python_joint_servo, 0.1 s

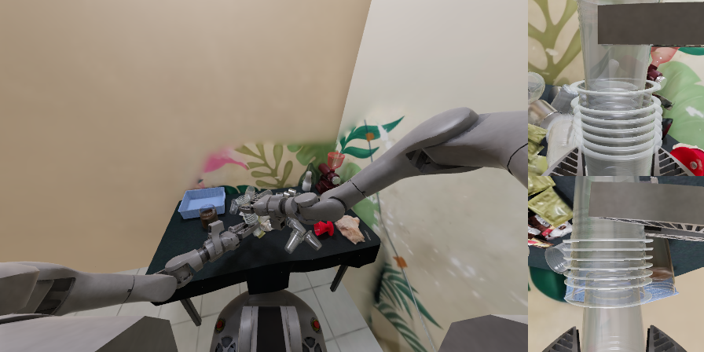R joints 32 -29 -146 -112 -84 -27 22, 425 110 220, 57 69 -46, -76 65 2, 55. L joints 36 59 97 -88 -89 -41 -22, 393 76 128, 69 -71 -10, -60 -65 47, 56. Base. Camera -117 25 698, 86 0 -50, 0 -100 0
right.servo_j([0.551, -0.513, -2.554, -1.960, -1.466, -0.466, 0.382])
right.gripper.move(0.055)
left.servo_j([0.625, 1.031, 1.688, -1.540, -1.557, -0.722, -0.392])
left.gripper.move(0.056)
base.move(0.000, 0.000, 0.000)

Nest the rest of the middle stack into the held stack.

right.servo_j([0.526, -0.515, -2.568, -1.952, -1.490, -0.486, 0.388])
right.gripper.move(0.054)
left.gripper.move(0.055)
